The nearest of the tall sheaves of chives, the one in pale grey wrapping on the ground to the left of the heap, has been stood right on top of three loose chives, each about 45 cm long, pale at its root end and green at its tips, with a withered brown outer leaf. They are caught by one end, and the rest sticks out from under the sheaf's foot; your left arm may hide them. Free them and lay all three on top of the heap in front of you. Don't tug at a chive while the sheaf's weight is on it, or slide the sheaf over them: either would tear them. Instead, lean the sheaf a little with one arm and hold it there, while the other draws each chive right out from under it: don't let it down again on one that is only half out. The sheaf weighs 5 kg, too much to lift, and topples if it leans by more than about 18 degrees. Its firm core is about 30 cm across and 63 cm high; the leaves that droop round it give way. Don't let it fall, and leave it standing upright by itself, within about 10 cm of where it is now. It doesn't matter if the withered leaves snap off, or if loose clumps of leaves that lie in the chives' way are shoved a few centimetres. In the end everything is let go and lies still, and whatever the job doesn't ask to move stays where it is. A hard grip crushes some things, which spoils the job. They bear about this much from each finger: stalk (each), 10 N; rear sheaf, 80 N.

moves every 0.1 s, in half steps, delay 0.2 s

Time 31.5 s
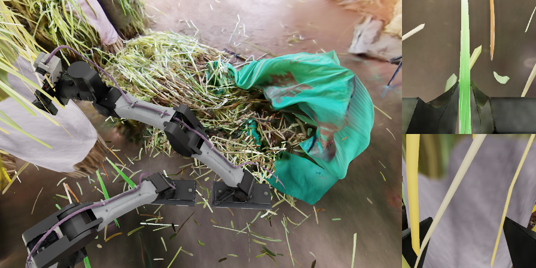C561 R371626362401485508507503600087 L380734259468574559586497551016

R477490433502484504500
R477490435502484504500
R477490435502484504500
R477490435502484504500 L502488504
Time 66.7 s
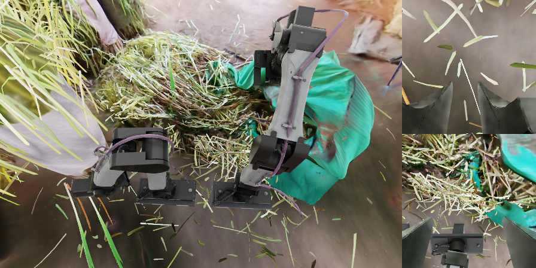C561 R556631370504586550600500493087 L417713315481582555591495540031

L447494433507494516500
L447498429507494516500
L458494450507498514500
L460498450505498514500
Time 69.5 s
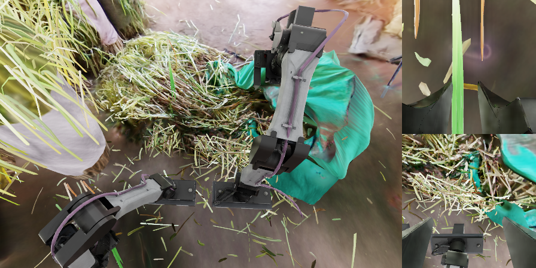C561 R556631370504586550600500493087 L406733267463575555580496560031

L490490492502500506500
L490490492502498506500
L492492492500498506500
L494494496
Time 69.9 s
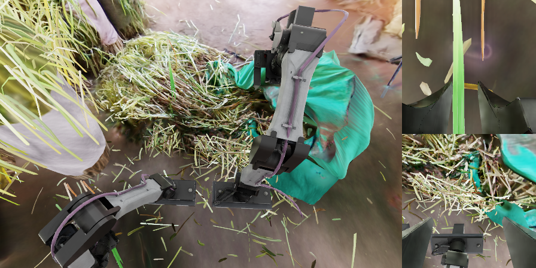C561 R556631370504586550600500493087 L405733267463575555580496560031

L494494498
L494494498
L496496498
L498496498
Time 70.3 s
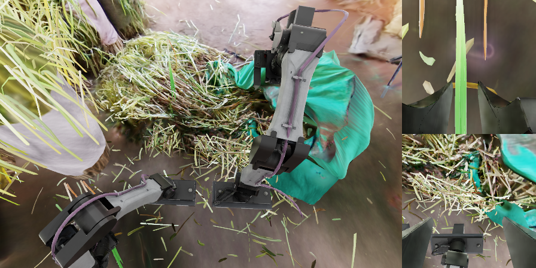C561 R556631370504586550600500493087 L405733266461574555580497560031

L498496498
L498498498
L498498498
L498496498
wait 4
L496508496
L494518494
L496524496
L500528502
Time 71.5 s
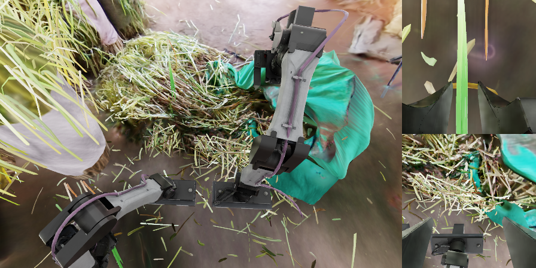C561 R556631370504586550600500493087 L404732266460574554580499560031

L506528508506500496480
L508526510508500494480
L508522510506500494488
L502520506
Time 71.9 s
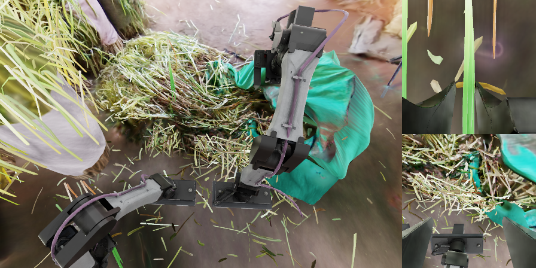C561 R556631370504586550600500493087 L404733265460574553580500560013

L504520506
L504520506
L504508506
L504498506
L502476506
L500454504
L498448502
L490448494
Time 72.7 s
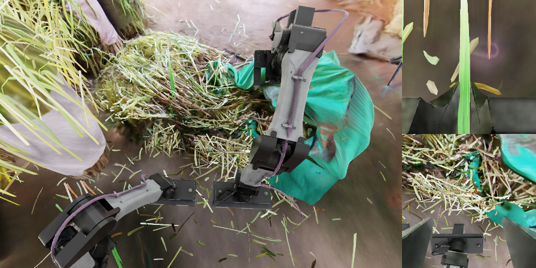C561 R556631370504586550600500493087 L404732266461574555580497561013

L492466494
L496482498
L498490500
L498490500
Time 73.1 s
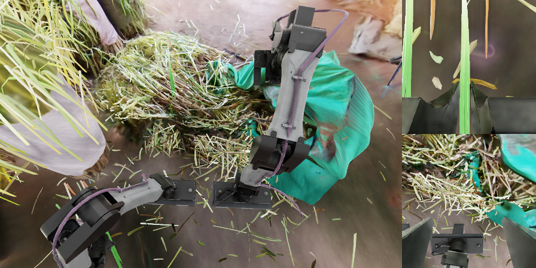C561 R556631370504586550600500493087 L404727265460574555580498561013

L498490502
L498490500
L496490500
L496494498
hold
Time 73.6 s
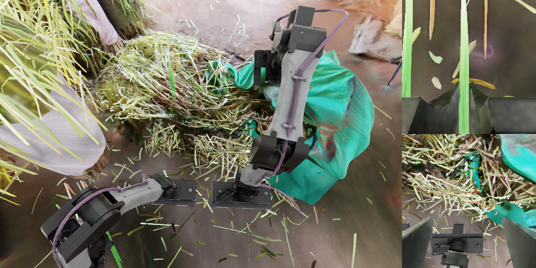C561 R556631370504586550600500493087 L404726266461574555580498561013

hold
hold
hold
L502500500500500500521
L502500500500502500521
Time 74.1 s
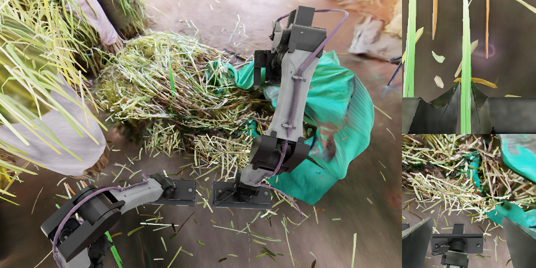C561 R556631370504586550600500493087 L404725265460574554580498561013

L500508502500502500513
L498516504
L496530506
L497540512
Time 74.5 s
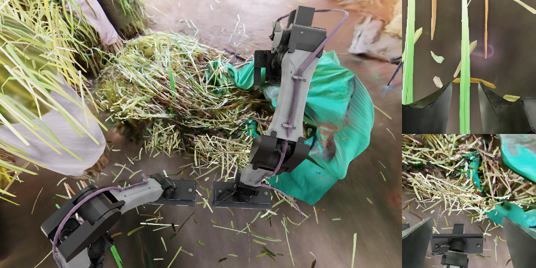C561 R556631370504586550600500493087 L404725265461574555580498561033

L505546522506502496500
L513550531510502492500
L514550533510500490500
L515546531508500492500
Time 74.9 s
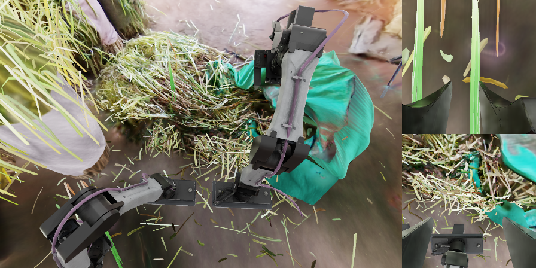C561 R556631370504586550600500493087 L401727263458575552580503560033

L516544533510500492500
L522546535512500491500
L522544535512500491500
L522540533512500491500
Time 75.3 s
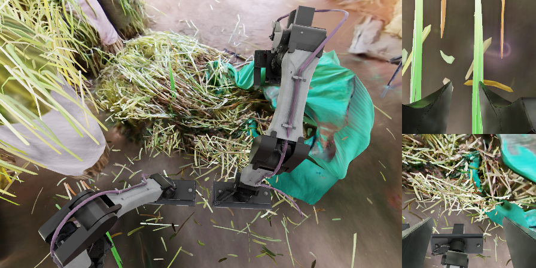C561 R556631370504586550600500493087 L400730263458575551580504560033

L520536533510500490500
L521534531510500492478
L521530531510500492478
L522530533510500490486
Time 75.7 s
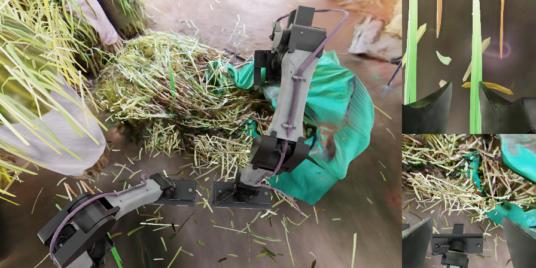C561 R556631370504586550600500493087 L401733263458575552580503560029

L520530533510500490500
L520530533510500490500
L519524529510500492500
L519522529510502492500
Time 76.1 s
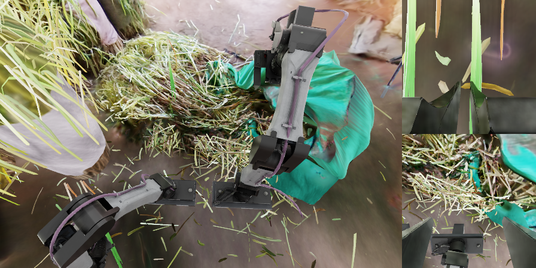C561 R556631370504586550600500493087 L401733264458575552580503560011

L519522529510502492500
L517522527508502492500
L517522527508502492500
L517522527508502492500
L517522527508502492500
L517522527508502492500
L517522527508502494500
L517504527508502492500
L517484527508502492500
L521484523508502494536
L521484515506502496537
L506490498498500502522
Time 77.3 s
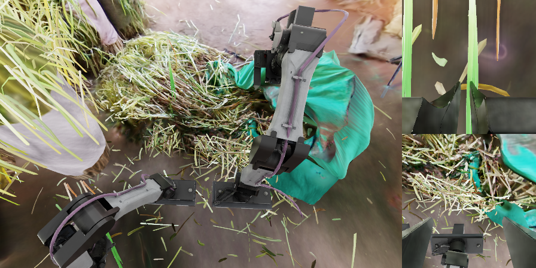C561 R556631370504586550600500493087 L402733266460574554580499560018

L500494494
L496500492496502504500
L494504490
L494508490
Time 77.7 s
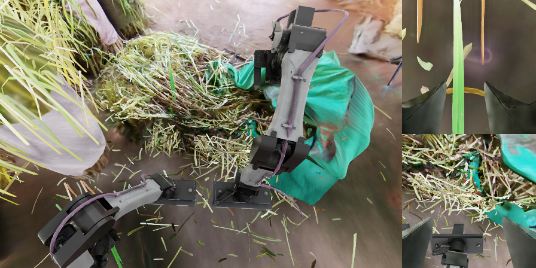C561 R556631370504586550600500493087 L404733268462574556580495560047

L494512490
L496518492
L498518492
L498512492
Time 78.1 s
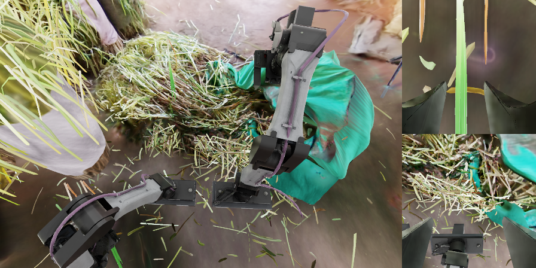C561 R556631370504586550600500493087 L404734267462574556580496560047

L498508492
L498508492
L498508492
L498508492
L498508492
L498508494
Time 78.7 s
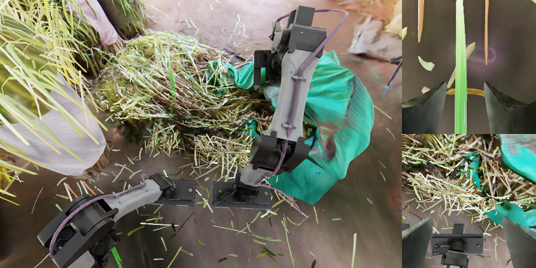C561 R556631370504586550600500493087 L404735267461573556580496560047

L500508494
L500508494
L500506494
L502504494
L502504492498500500464
L502504492498500500464
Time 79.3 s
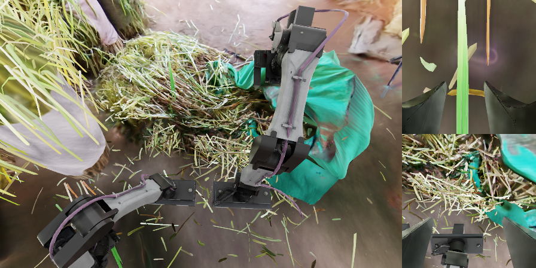C561 R556631370504586550600500493087 L403735267461573556580497560047

L502504496498502498478
L504504496
L504504496
L504504496
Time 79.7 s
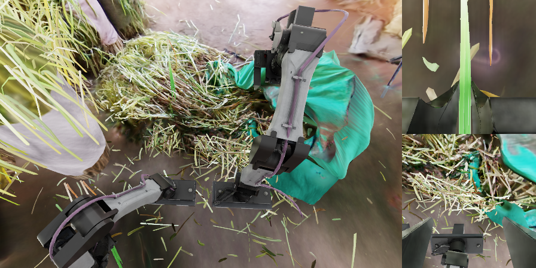C561 R556631370504586550600500493087 L403735267460573556580498560013

L504500496
L504498496
L504484496
L502472496
L500454494
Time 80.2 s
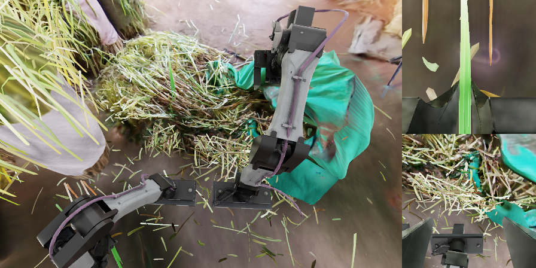C561 R556631370504586550600500493087 L403735267461573556580498559013

L491438488494498504500
L485434483492498508500
L481438481492498510500
L483454485494498510500
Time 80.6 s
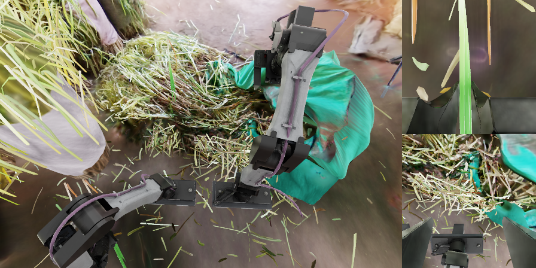C561 R556631370504586550600500493087 L405732268465574558581493559013

L485466487494498508500
L485470487494498508500
L487470487496498508500
L487470487496498508500
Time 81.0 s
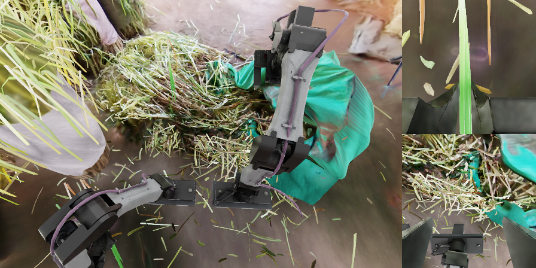C561 R556631370504586550600500493087 L405729268464574557581494559013

L485470487494498508500
L485474487494498508500
L490484494
L496494500
hold
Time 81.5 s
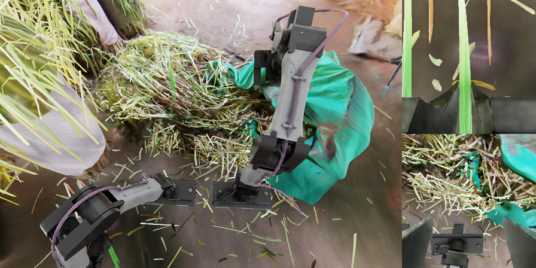C561 R556631370504586550600500493087 L403725266462575555581498559013

hold
L506492504502500498500
L514484505500502494500
L532464508497508486500
L546448506493514478500
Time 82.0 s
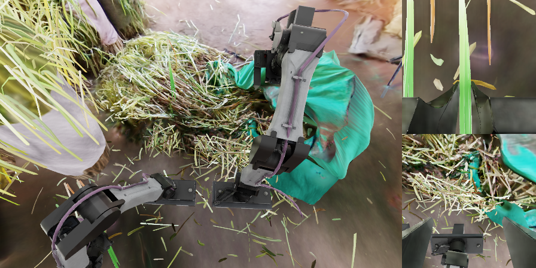C561 R556631370504586550600500493087 L404724267463574556581496559013

L560430511487522471500
L569422515483530469500
L569418531481534471500
L562416543481538473500
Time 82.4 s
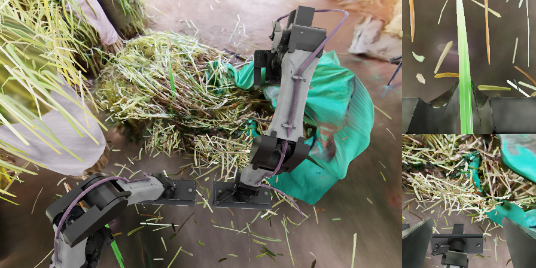C561 R556631370504586550600500493087 L412713271474577558582485556014

L555424561485538477500
L553432569487534479500
L547450572489528483500
L546464574493522484500
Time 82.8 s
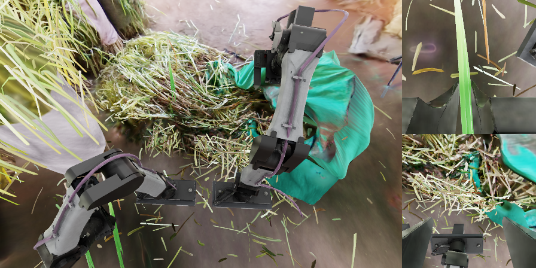C561 R556631370504586550600500493087 L420697279493583556588478542014

L539484558497514484500
L537490562499510486500
L537490570499510486500
L538490582501512488500
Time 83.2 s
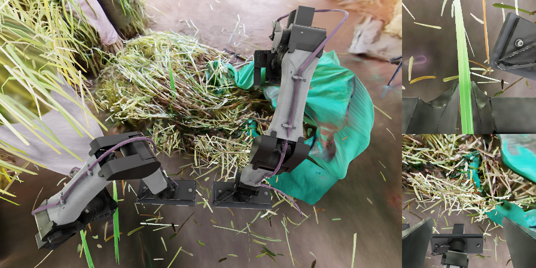C561 R556631370504586550600500493087 L424688290501585552592478533014

L534492582502508492500
L532498582506506490500
L530500582506506492500
L528504579508504492500
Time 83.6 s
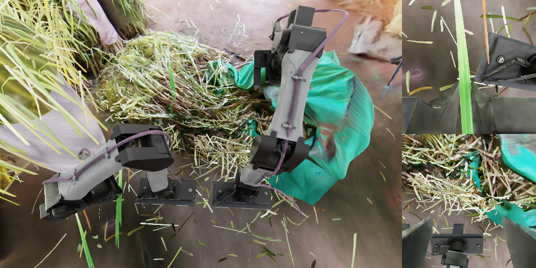C561 R556631370504586550600500493087 L427685303506586551595480524014

L526506577508504492500
L524506575510504492500
L526508575510504490500
L529508573512504491500
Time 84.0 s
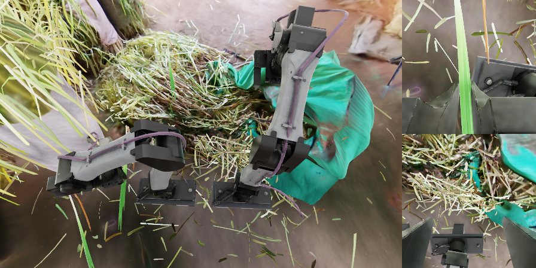C561 R556631370504586550600500493087 L429683314507585552596480519014

L529506571513504489500
L531506572511504486500
L531506572511504486500
L533506570511504484500
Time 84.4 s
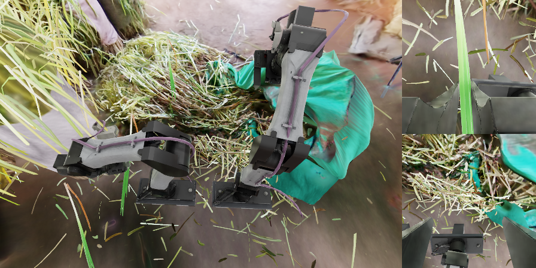C561 R556631370504586550600500493087 L431682327509582557598482511014

L535506568509506484500
L537504568509506484500
L537504568507506482500
L537502568505506482500
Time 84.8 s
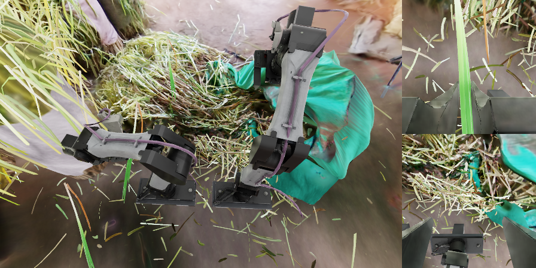C561 R556631370504586550600500493087 L433681337512579561598481504014

L537502570505508482500
L535500572503508482500
L532498576501506482500
L528494581501506484500
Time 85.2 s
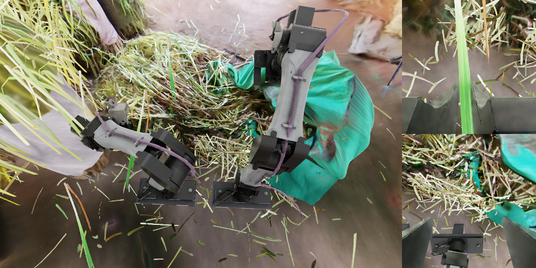C561 R556631370504586550600500493087 L437680349518575564598479496014

L524488585501506486500
L517494557497502488500
L515496559495500488500
L515496569496502492500
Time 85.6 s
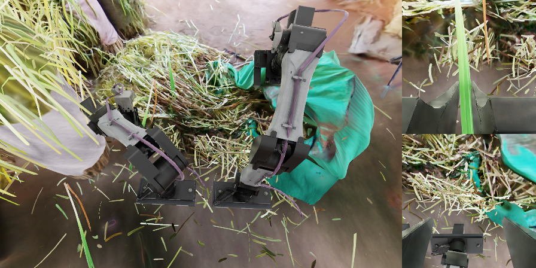C561 R556631370504586550600500493087 L442678363526572564596475489014

L511498563496502494500
L511502563494498496500
L509506572492498498500
L507506572492498500500
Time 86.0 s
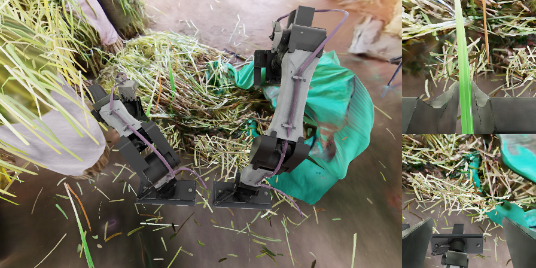C561 R556631370504586550600500493087 L444676371530570565595473486014

L506510574490496500500
L504512578490494502500
L504514584490494504500
L504520586490492506500
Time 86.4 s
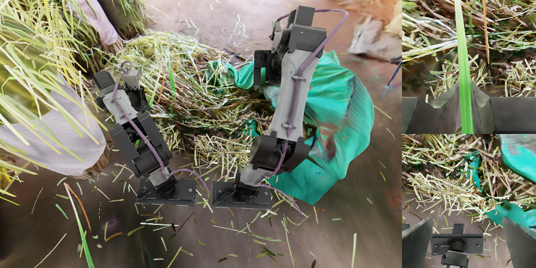C561 R556631370504586550600500493087 L446675383531570564595472484014

L502522588492490508500
L500524590492488508500
L498530590490486510500
L498534590490484510500
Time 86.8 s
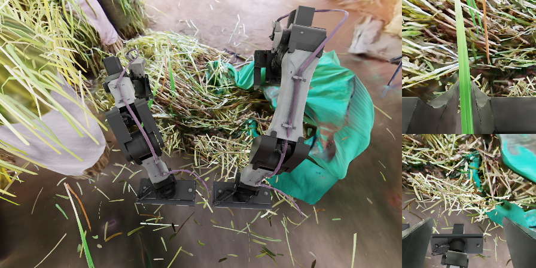C561 R556631370504586550600500493087 L448675398529571564595474485014

L498536590491484512500
L495532562492486510500
L493536562493484512500
L490538574493484512500
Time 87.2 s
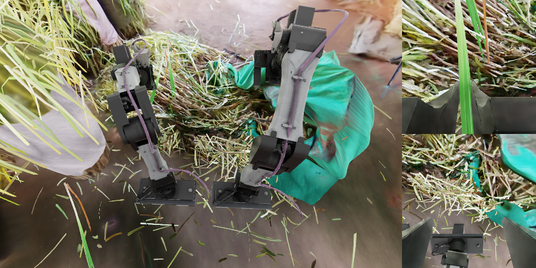C561 R556631370504586550600500493087 L450677411524573564597477489014

L494544590493482514500
L493544562493486512500
L491548560493482514500
L489548570495480516500
